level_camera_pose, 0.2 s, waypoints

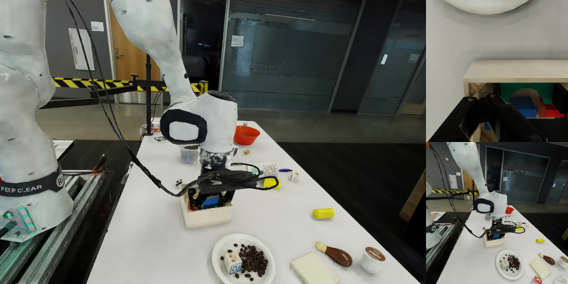R 27 433 476, 0 100 1, -96 0 -29, 60. Camera 463, 4 40 91, 100 -9 0
R507608369500600501404500471060

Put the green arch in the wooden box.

R506608368500600501404500471020
